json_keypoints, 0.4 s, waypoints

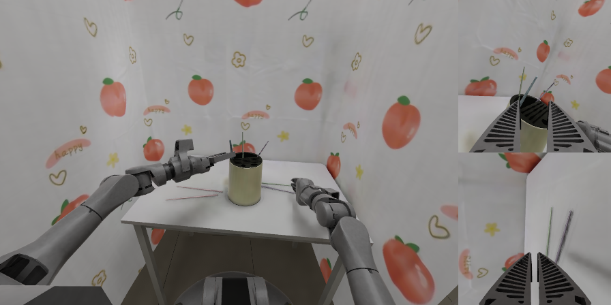R 451 -279 80, 93 0 -37, -37 -1 -93, 11. L 423 27 241, 62 -78 -8, -70 -59 41, 53. Base. Camera -242 25 594, 89 -1 -46, 0 -100 0
{"right": {"points": [339.5, -278.5, 123.9, 456.8, -278.6, 94.1, 445.4, -278.9, 65.4]}, "left": {"points": [348.6, 120.8, 250.3, 397.4, 5.4, 255.7, 447.8, 48.1, 225.9]}, "base": [0.0, 0.0, 0.000]}

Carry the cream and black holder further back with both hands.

{"right": {"points": [326.5, -223.5, 153.4, 444.3, -197.6, 144.7, 438.6, -199.9, 114.8]}, "left": {"points": [353.8, 146.1, 203.8, 423.8, 40.8, 218.8, 461.8, 92.5, 162.8]}}
